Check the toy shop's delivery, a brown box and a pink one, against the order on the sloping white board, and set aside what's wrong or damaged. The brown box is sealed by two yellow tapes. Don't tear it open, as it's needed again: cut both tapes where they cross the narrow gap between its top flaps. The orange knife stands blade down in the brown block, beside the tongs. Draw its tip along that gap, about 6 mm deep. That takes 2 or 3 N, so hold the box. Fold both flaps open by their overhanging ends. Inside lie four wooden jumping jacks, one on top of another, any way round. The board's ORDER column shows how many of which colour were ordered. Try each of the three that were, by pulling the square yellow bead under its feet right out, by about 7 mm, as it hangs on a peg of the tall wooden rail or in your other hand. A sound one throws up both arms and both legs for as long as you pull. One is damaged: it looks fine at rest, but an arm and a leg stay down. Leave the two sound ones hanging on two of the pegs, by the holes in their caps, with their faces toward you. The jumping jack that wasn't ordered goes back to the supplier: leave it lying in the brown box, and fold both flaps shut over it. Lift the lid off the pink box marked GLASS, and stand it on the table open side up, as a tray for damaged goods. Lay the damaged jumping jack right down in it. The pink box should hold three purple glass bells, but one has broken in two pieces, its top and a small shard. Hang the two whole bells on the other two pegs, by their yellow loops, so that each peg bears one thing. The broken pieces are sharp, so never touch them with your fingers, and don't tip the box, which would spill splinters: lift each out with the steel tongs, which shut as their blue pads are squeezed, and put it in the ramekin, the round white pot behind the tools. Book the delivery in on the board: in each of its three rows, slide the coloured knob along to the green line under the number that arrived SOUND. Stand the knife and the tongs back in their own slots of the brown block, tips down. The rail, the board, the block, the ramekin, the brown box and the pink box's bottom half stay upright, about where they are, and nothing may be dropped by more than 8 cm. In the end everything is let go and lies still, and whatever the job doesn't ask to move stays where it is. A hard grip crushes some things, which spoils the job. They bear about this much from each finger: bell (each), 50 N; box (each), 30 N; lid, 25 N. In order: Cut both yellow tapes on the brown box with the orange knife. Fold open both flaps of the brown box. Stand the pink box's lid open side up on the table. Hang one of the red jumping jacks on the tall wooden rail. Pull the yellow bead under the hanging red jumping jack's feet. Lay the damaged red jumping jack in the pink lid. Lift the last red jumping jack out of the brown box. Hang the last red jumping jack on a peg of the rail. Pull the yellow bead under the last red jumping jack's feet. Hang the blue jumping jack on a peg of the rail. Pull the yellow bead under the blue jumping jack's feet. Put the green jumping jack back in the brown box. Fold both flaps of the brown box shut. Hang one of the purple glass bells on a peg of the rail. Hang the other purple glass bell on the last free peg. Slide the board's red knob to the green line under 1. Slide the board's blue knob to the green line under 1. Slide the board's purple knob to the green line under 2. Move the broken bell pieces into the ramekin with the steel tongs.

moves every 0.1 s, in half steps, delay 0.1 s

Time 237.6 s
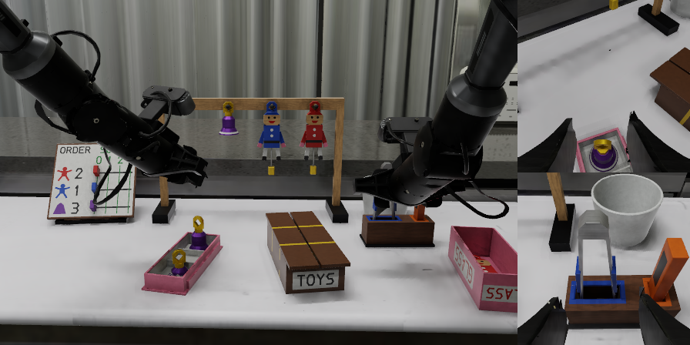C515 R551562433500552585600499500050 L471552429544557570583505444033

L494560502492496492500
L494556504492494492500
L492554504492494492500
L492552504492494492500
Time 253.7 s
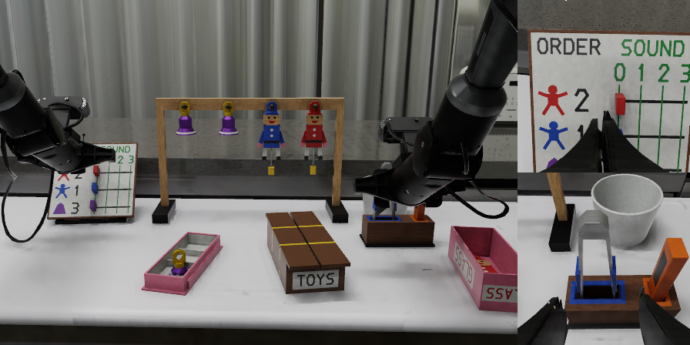C515 R551562433500552585600499500050 L414556466493544590600501507000

hold
hold
hold
L498508528
L495514552
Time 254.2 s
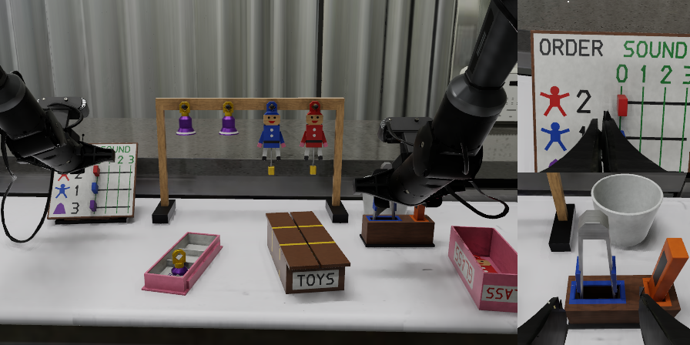C515 R551562433500552585600499500050 L414556466493543590600501508000

L495510550
L498514544
L500516538
L504512528
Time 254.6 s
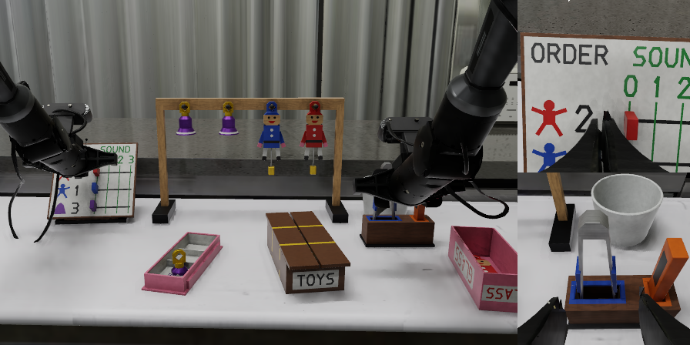C515 R551562433500552585600499500050 L412559474492543590600500509000

L515504515
L527494509
L532486506
L534486504
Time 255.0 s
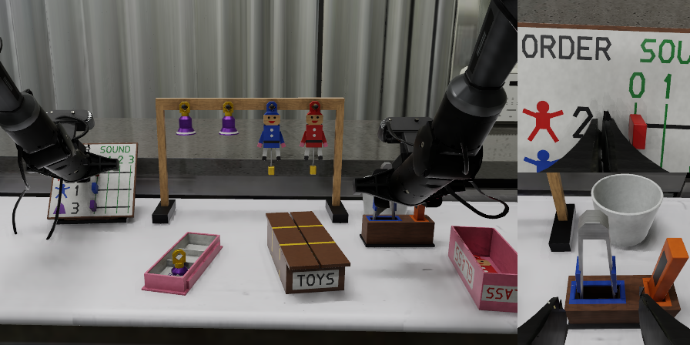C515 R551562433500552585600499500050 L412562476491544589599501510000

L534486504500506500500
L532486504502506500500
L532486504
L534486504
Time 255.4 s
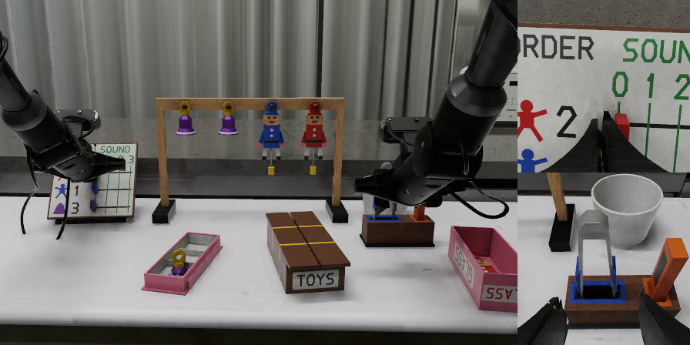C515 R551562433500552585600499500050 L415562477491544589600501510000

L534484504
L526484505
L520484505
L516482505
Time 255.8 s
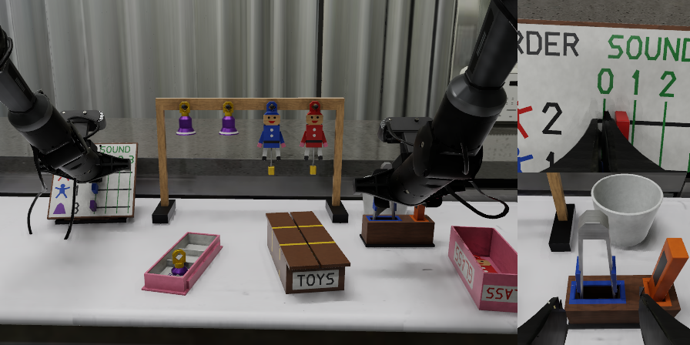C515 R551562433500552585600499500050 L417563476491544589600500510000

L516482505
L516482505
L516484503
L512490501
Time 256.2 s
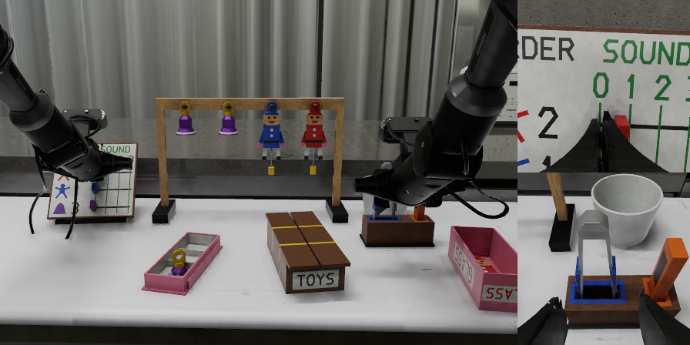C515 R551562433500552585600499500050 L418562477492543590600500509000

L508492500
L502492500
L502494500
L502494500
L500494500
L500496500
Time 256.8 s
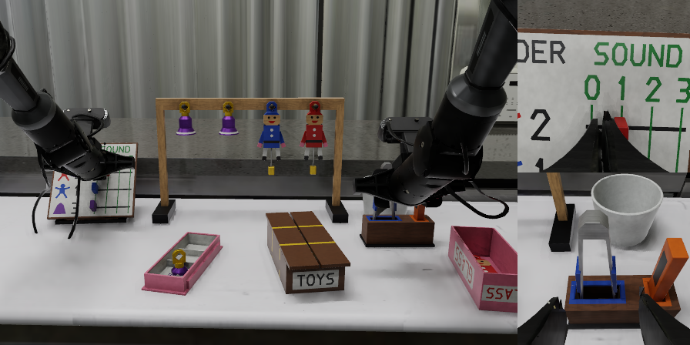C515 R551562433500552585600499500050 L419561477493543590600500508000

hold
hold
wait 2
L478504495494500500500
L455508488488500499500
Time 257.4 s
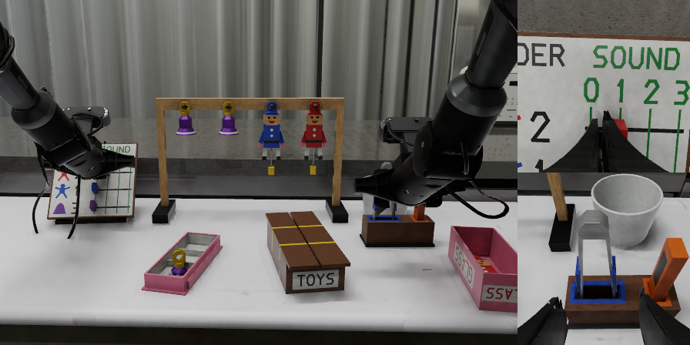C515 R551562433500552585600499500050 L420561477493543590600500508000

L455520480486500499500
L455532476488498499500
L474546471492498498500
L492552470
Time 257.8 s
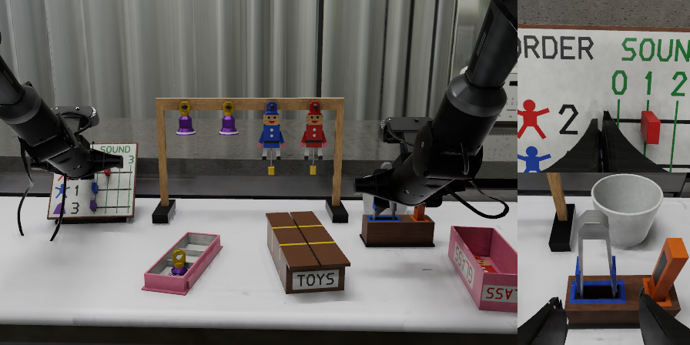C515 R551562433500552585600499500050 L414563474494549587600500507000

L497540476
L507520490
L516510497
L520508499
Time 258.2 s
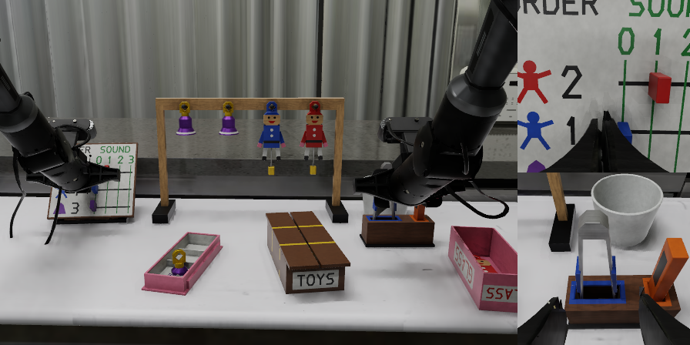C515 R551562433500552585600499500050 L415567471494550586600500506000

L510508499
L508508502
L510508501
L514508501
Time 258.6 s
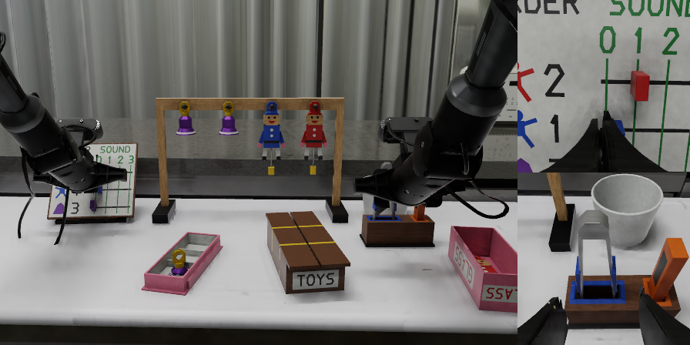C515 R551562433500552585600499500050 L418567471494550586600500506000

L514510503
L514510503
L506510502
L500514502
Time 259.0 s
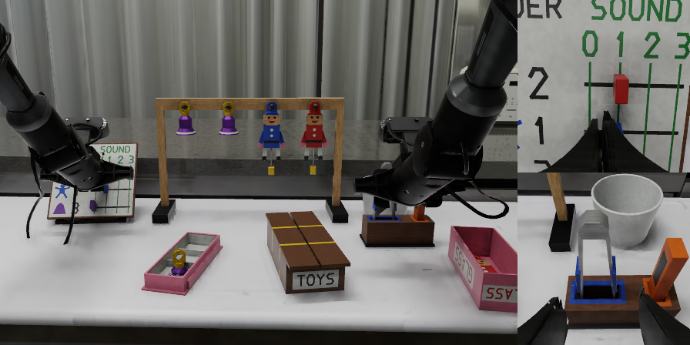C515 R551562433500552585600499500050 L421566472494549587600500506000

L496516500
L496516500
L496516500
L496516500
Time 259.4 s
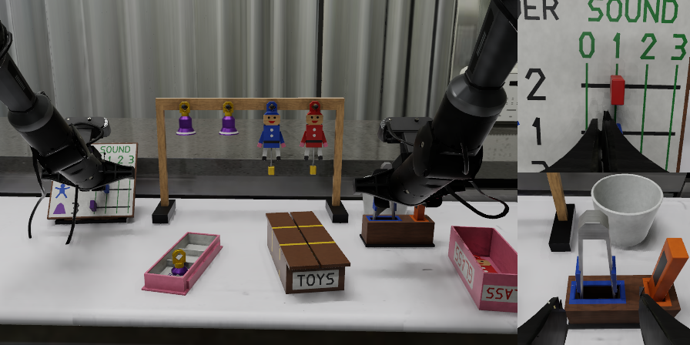C515 R551562433500552585600499500050 L421566472494549587600500506000

L496514500
L498510500
L498506500
hold
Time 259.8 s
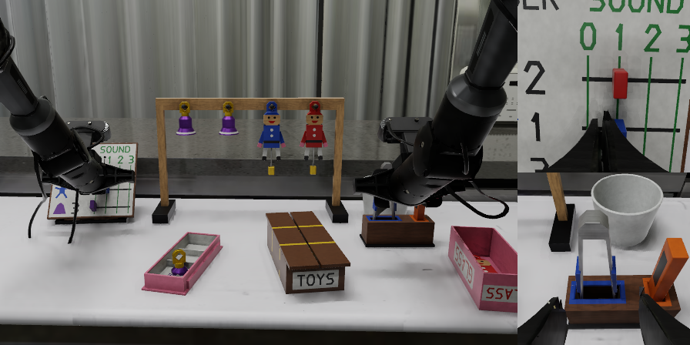C515 R551562433500552585600499500050 L421568472493550587600500507000

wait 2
L478502495494500500500
L455506488488500501500
L453518481486500499500
L457524474488500499500
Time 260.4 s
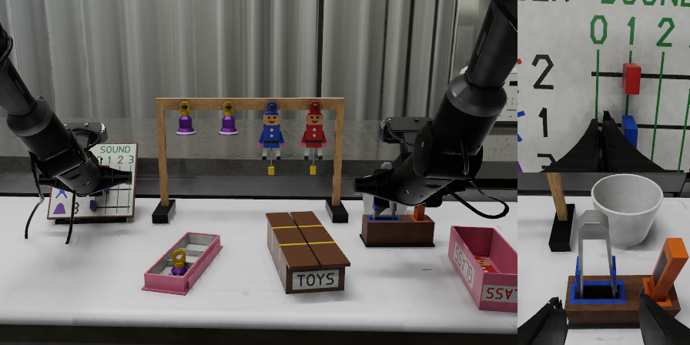C515 R551562433500552585600499500050 L418569471493552585600500508000

L480532469492502498500
L498538466494504498500
L515524477
L525508489
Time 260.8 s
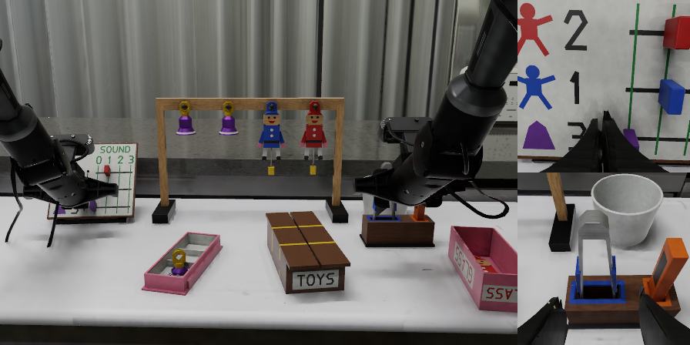C515 R551562433500552585600499500050 L414575466494556583600501507000

L536500496
L538500498
L536500498
L532500500
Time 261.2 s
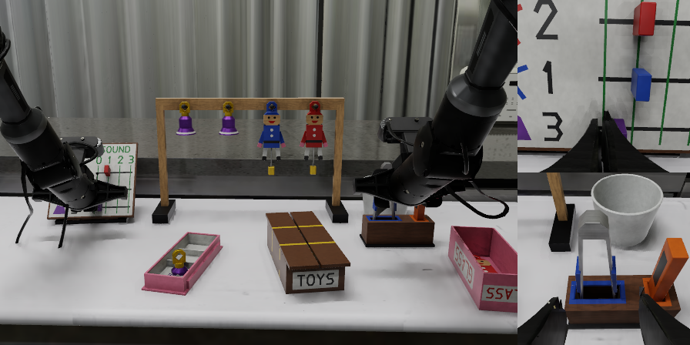C515 R551562433500552585600499500050 L419575466494556583600500507000

L526502501
L516504501
L516504499
L516504499
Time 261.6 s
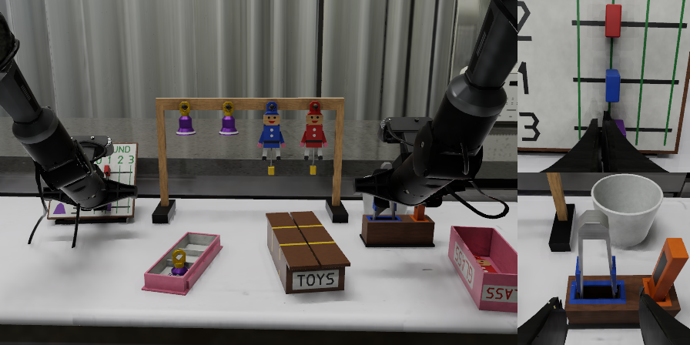C515 R551562433500552585600499500050 L423575466494555583600500508000

L520504499
L522504501
L518504499
L512504499
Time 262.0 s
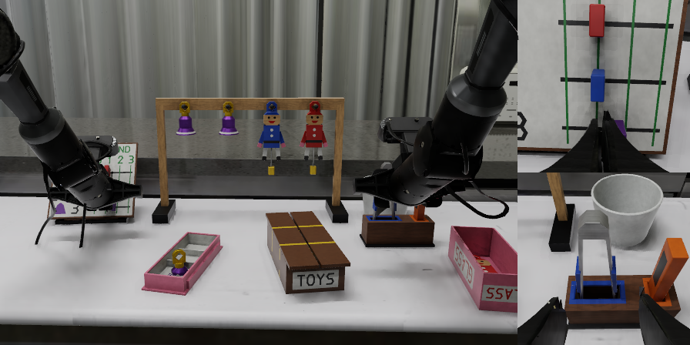C515 R551562433500552585600499500050 L425575467493555583600500508000

L506504498
L504504498
L504504498
L504504498
L504504498
L504504498
L502504498
L502504498
L502504500
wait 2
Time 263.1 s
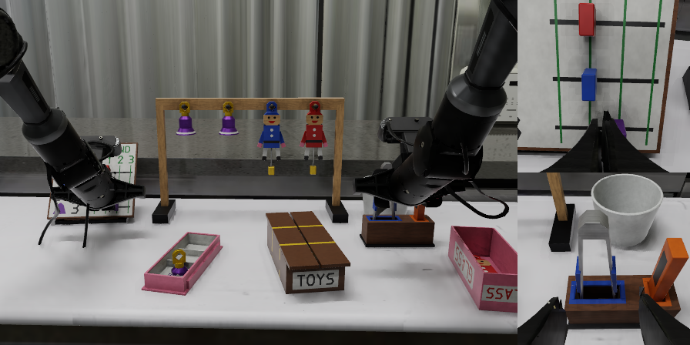C515 R551562433500552585600499500050 L426575467494555583600501507000

hold
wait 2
R497506516 L497484482
R496512530 L494470462
R496516538502502500500 L487450447502498500540
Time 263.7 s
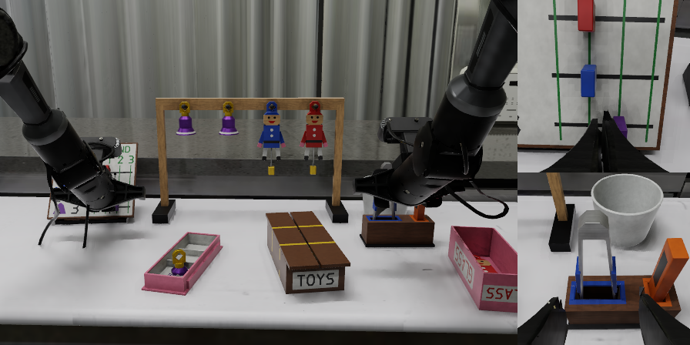C515 R551562434500552585600499500050 L426575465494556583600501507000

R496518540 L481430445504498500540
R496516536 L479430453506498500540
R498512536 L477428453506498502538
R498510536504502500500 L475436451504498502525
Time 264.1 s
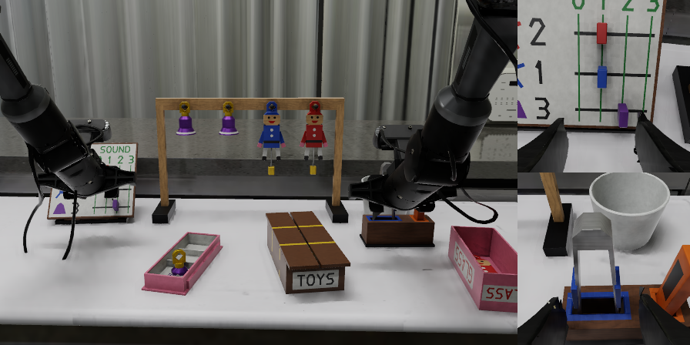C515 R551566439501553585600499499050 L424564457494554584600500507059

R498508534 L477442451504498502510
R499502526 L480464465
R499496516 L482472471
R499492512 L482478473500498500500
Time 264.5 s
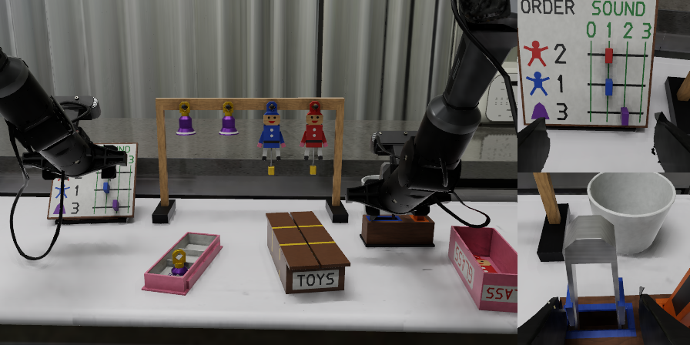C515 R551569442502553585600499498050 L423555451494552585600500507069

R499492510 L482480473
R498492508 L483482477502498500500
R498492508 L483488481
R498492506 L485492483
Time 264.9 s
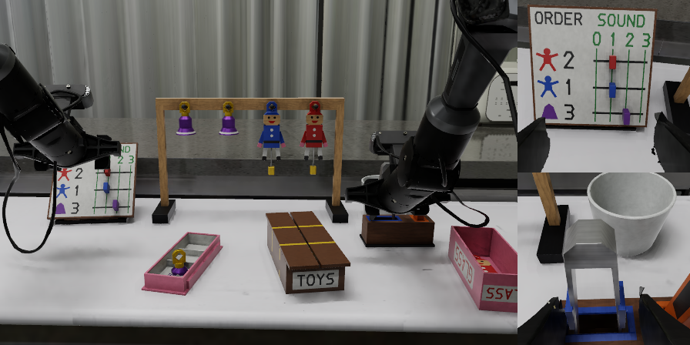C515 R551568443502553585600499498050 L422550448494550586600500507069

R498494504 L485494485
L487494485
L487496485500498502500
L487500487
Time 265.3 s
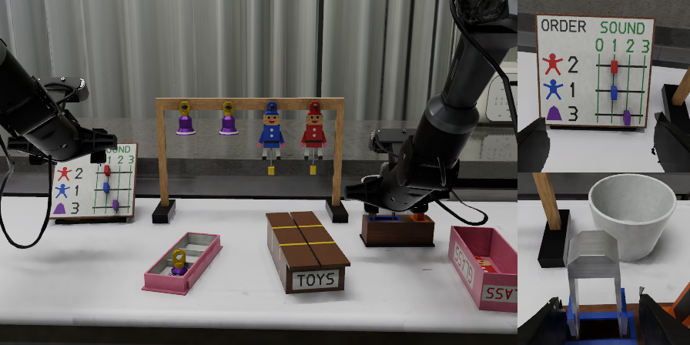C515 R551568444502552586600499498050 L421547446494549587600500507069

L487506491
L490506495
L490508497
L490508497
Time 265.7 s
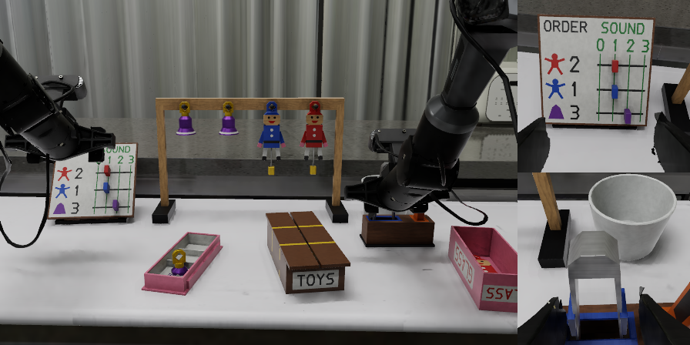C515 R551568444502552586600499498050 L421547445494549587600500507069

L490508497
L490506497
L492502498
L494500500
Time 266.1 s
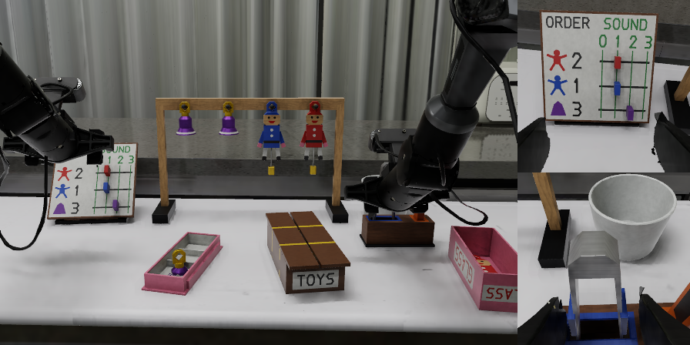C515 R551568444502552586600499498050 L420548445493550586600500508069

hold
hold
hold
hold
R500500500500500500478
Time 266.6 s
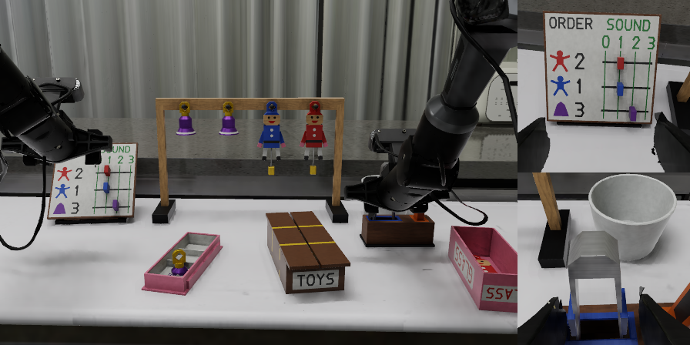C515 R551568444502552586600499498050 L420548445493549587600500508069

R500500500500500500478
R500500500500500500489
hold
hold
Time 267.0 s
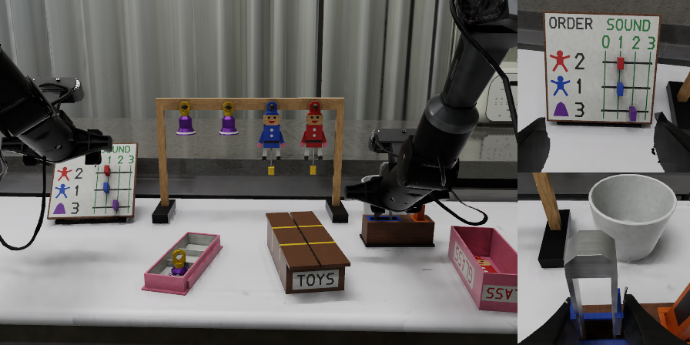C515 R551568444502552586600499498030 L420548445493549587600500508069

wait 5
R500486500
R500470500
R500460500
R500452500
R500450498
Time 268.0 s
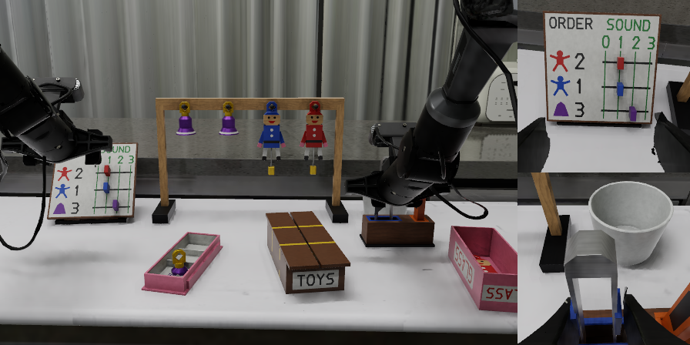C515 R551564444502552586600499498030 L420548445493549587600500508069

R500452498
R500438492504500500500
R499424486506500500500
R494426460506498502500
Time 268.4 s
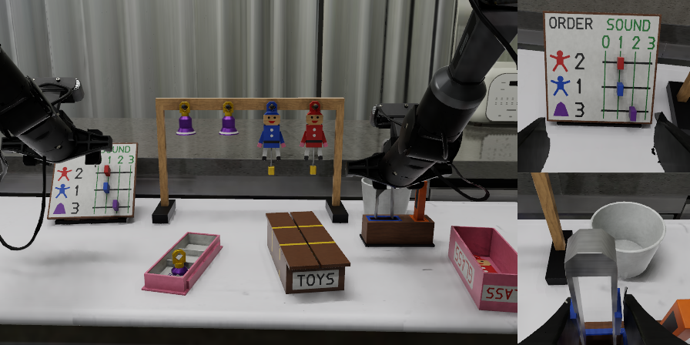C515 R551556444502550586600499498030 L420548445493549587600500508069

R489440439504496502500
R486458423502494500500
R466484422498492500500
R448498429496488502500
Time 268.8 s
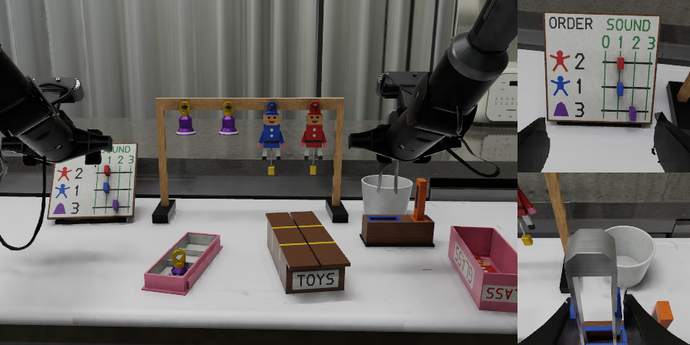C515 R549544436501545589600499499030 L420548445493549587600500508069

R434508434496486502500
R427510448496488502500
R420508462498486500500
R416508473498488500500
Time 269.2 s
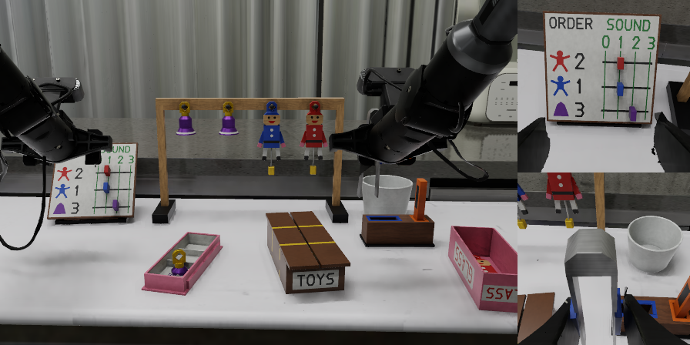C515 R538543426493546589600501507030 L420548445493549587600500508069

R443510481498492500500
R443512481498492500500
R435512482498490500500
R419514478498486498500
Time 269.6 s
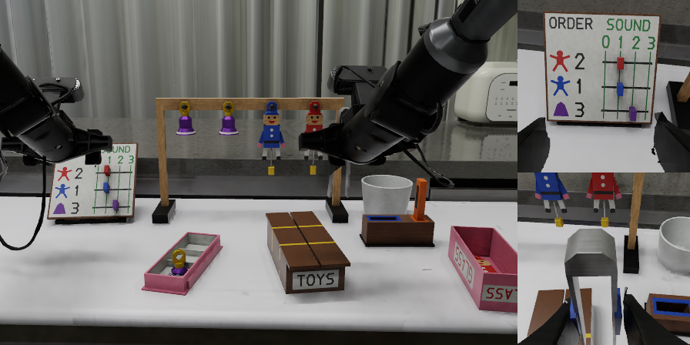C515 R527542424488544589599502512030 L420548445493549587600500508069

R439516483496490496500
R439516485496490496500
R429514486496490498500
R415514483498488498500
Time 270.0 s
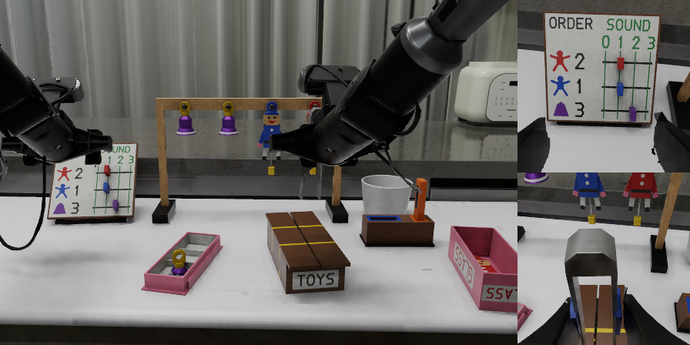C515 R516542420483544588598503518030 L420548445493549587600500508069

R433516488498490498500
R435516488496490496500
R427514486496490496500
R413514483496488496500
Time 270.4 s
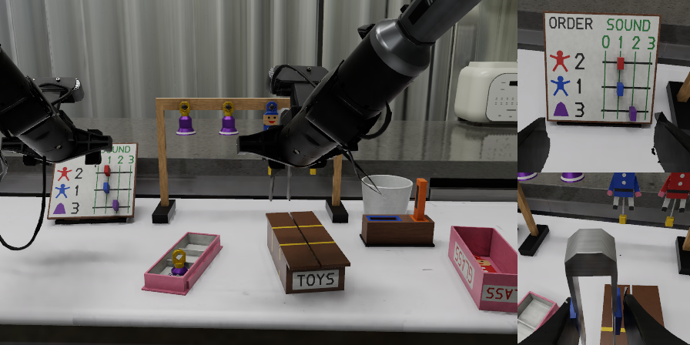C515 R504542418479543588598503522030 L420548445493549587600500508069

R431516486496490496500
R431514484496490498500
R423514482496490498500
R411512481496488498500
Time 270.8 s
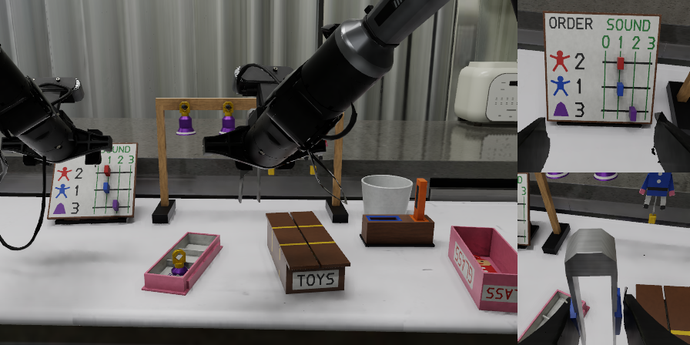C515 R493542416477544587597504524030 L420548445493549587600500508069

R429514482496488496500
R429520482494486496500
R421528480494486494500
R413530483494484494500
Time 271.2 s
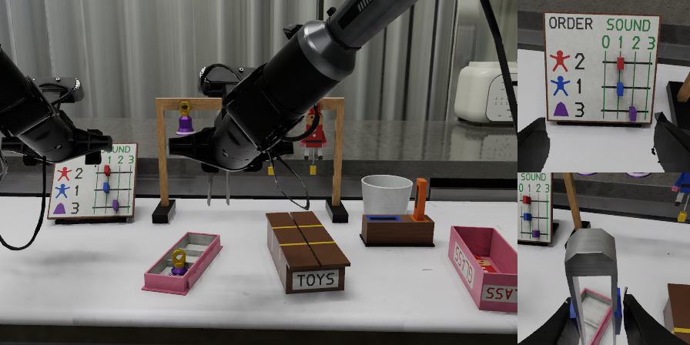C515 R483542414474545586596505526030 L420548445493549587600500508069

R427526482496484494500
R447536485494486494500
R463542490494488492500
R469546492494488492500
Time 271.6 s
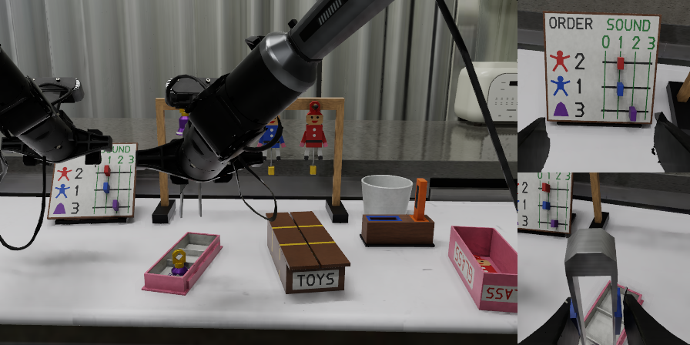C515 R474547412473547584596504529030 L420548445493549587600500508069

R473540491494488492500
R473534491496488492500
R473526491496488494500
R475524491496488494500
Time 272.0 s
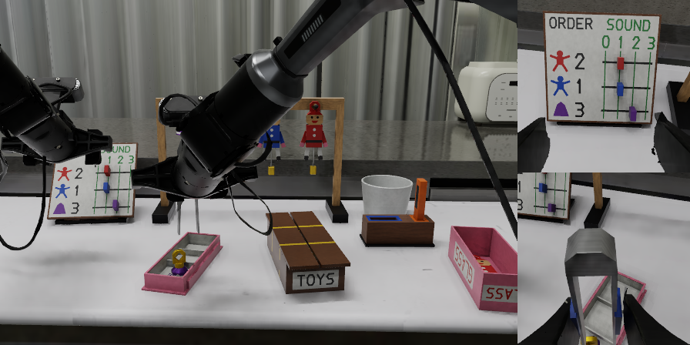C515 R472552412474550583596501529030 L420548445493549587600500508069

R475524491496488496500
R475522491496488496500
R475522491496488496500
R477516491498488498500
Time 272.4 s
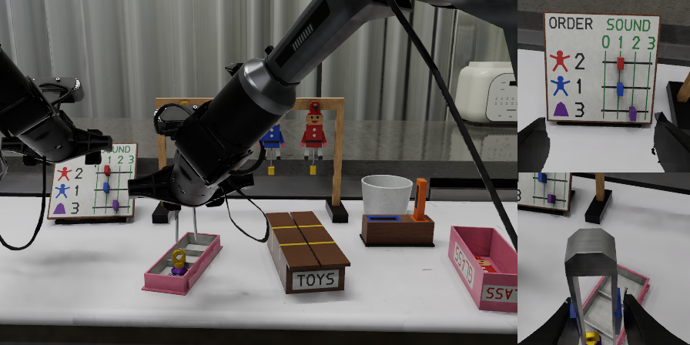C515 R471555412475552582596500530030 L420548445493549587600500508069

R479512491498488498500
R481508491498488498500
R483504491498488498500
R484504493498488498500
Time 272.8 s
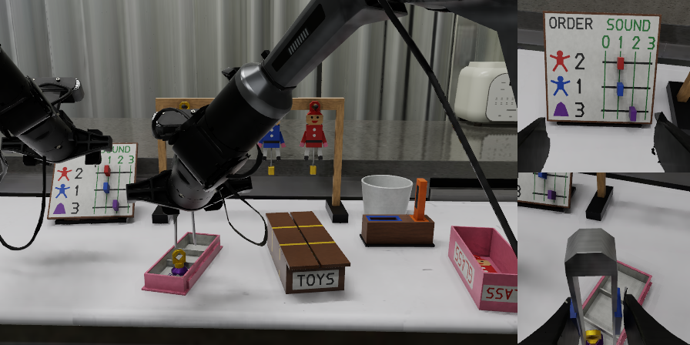C515 R471557412475552581595499530030 L420548445493549587600500508069

R482504493498488498500
R484504493498490500500
R488504495500492500500
R492502496
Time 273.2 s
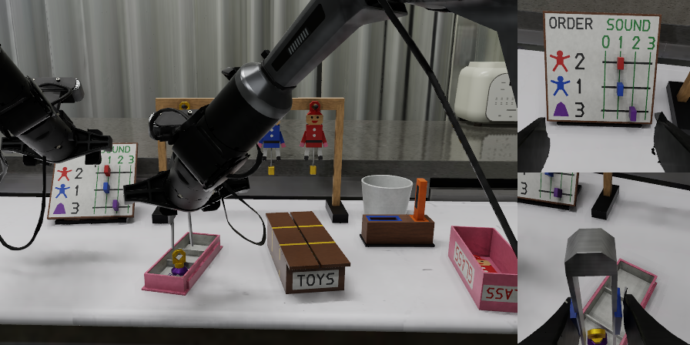C515 R469557411473553580594499533030 L420548445493549587600500508069

R496504498
R500504498
hold
hold
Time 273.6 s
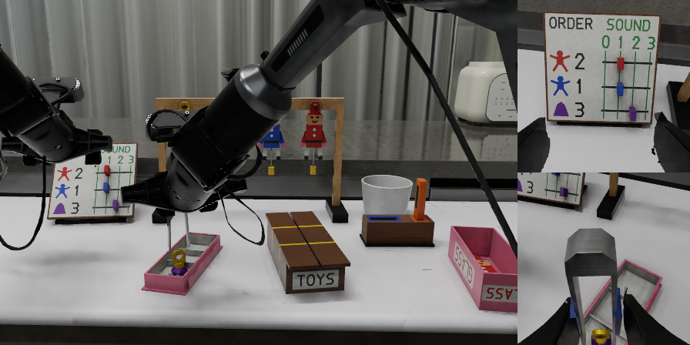C515 R468557411471553580594499534030 L420548445493549587600500508069

hold
R501504510500498500500
R501506520502496500500
R499504518
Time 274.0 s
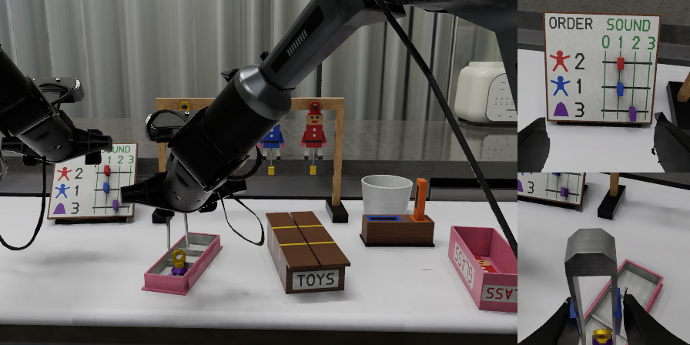C515 R468557411470553580594499535030 L420548445493549587600500508069

R503500516
R505504512
R505512510
R505512510
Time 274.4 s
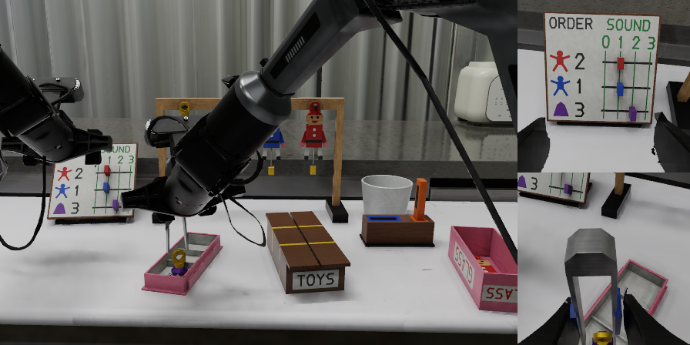C515 R467559412469553579593498538030 L420548445493549587600500508069

R507514510
R511514509
R511518509
R512514507
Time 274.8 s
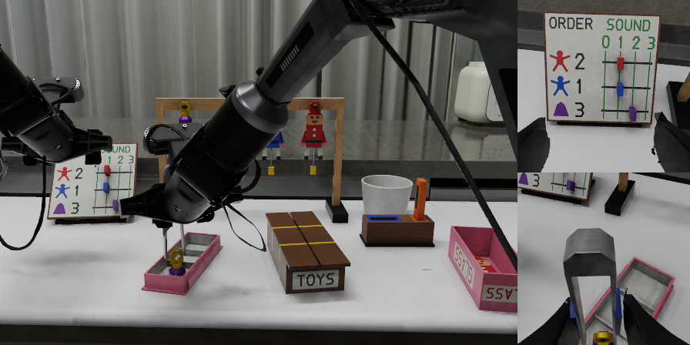C515 R466562412468553579592500538030 L420548445493549587600500508069

R514514507
R515512509
R515512511502506500500
R517506511504506500500
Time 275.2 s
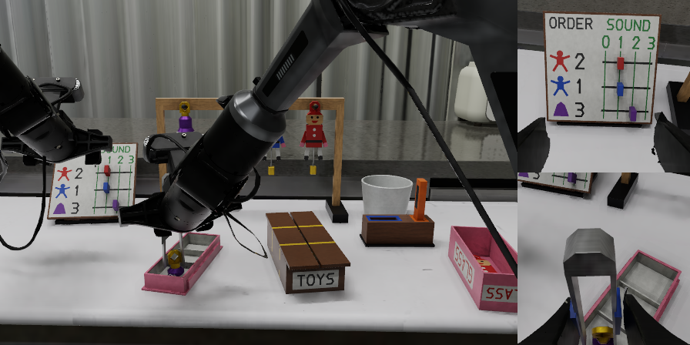C515 R466565412467553578592500539030 L420548445493549587600500508069

R517500511504506500500
R519496511504506500500
R519494513504508500500
R519494513504508500500
